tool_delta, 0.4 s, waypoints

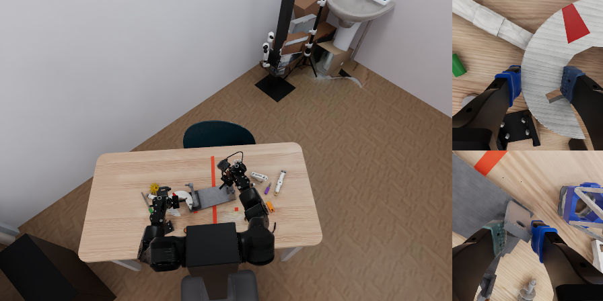R 2 1244 558, -17 97 17, 65 -2 76, 25. L -290 1285 445, -5 96 26, 99 0 17, 39. Camera 1334, -1 86 51, 100 1 0

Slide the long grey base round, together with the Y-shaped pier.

R515480504507500483475 L514493495501505498461
